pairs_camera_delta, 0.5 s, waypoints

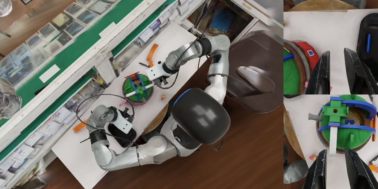R 55 -59 767, -45 43 79, -46 -86 21, 21. L -63 113 809, 52 22 82, -55 82 13, 16. Camera 919, 0 -24 -97

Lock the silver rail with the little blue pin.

R: position x=+0 y=+0 z=+0 rotation rx=-0.1 ry=+0.0 rz=-0.1 grip=-1 | L: position x=-37 y=+43 z=+48 rotation rx=-8.5 ry=-19.6 rz=+4.9 grip=-1
